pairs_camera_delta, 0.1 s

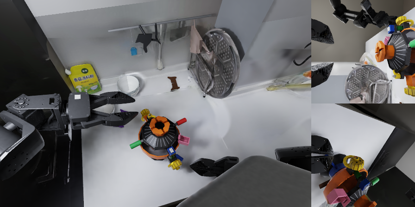R 143 240 663, -90 4 44, -9 -99 -8, 0. L -64 10 491, 93 -6 35, -26 -80 55, 40. Camera 766, 0 -56 -83

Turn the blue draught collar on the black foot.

R: position x=-2 y=+7 z=+7 rotation rx=+1.0 ry=+0.2 rz=-0.1 | L: position x=+0 y=+0 z=+0
